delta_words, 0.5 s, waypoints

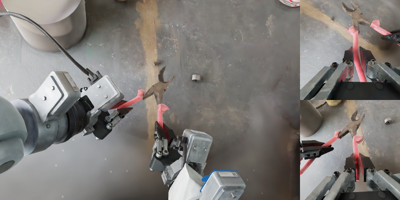R 118 597 64, -13 71 69, 97 25 -7, 10. L 54 602 101, 64 73 25, 55 -21 -81, 13. Camera 689, 16 97 19, 99 -16 0

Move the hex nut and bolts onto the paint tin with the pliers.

R left 13 down 4 away 7 cw 2 close 10 L left 12 down 3 away 13 cw 3 close 13
